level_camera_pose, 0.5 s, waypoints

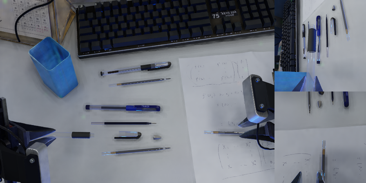R 155 663 319, -74 67 0, 2 2 100, 18. L -185 619 296, 69 47 55, -3 78 -63, 10. Camera 715, -5 85 52, 100 6 0
R539666330426567500502502600018 L454655324569547555497578437010

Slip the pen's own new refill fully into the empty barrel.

R497669327433574494493501600018 L453655324569547555497578437000
